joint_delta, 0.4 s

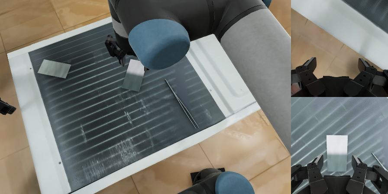R joints -166 -99 97 -87 -90 36, 378 -77 359, 0 0 -100, -38 -92 0, 58. L joints -203 -117 115 -90 -90 17, 334 313 320, 4 -1 -100, -65 -76 -1, 85. Camera 83 -65 834, 37 -5 -93, -15 -99 0

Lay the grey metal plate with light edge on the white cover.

R505500563437500502499
